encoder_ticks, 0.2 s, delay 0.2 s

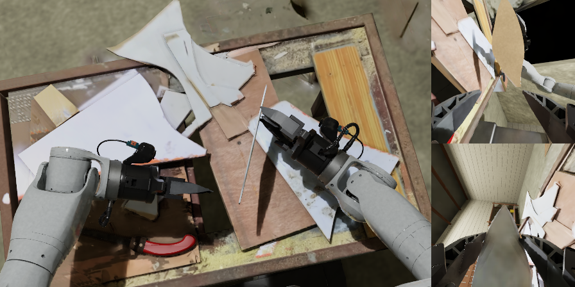R joints -98 -53 62 -75 108 16 42, 407 -148 170, 77 64 2, 6 -3 -100, 65. L joints 72 -59 -49 -70 -44 57 -68, 286 5 161, -26 -93 -26, -25 -20 95, 78. Camera 98 13 1205, 26 -5 -97, -19 -98 0
935,1446,2749,1192,3272,2226,2524,65,2868,1382,1494,1249,1548,2700,1279,78

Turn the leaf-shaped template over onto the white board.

936,1444,2749,1189,3272,2224,2524,50,2947,1358,1463,1249,1199,2724,1499,79
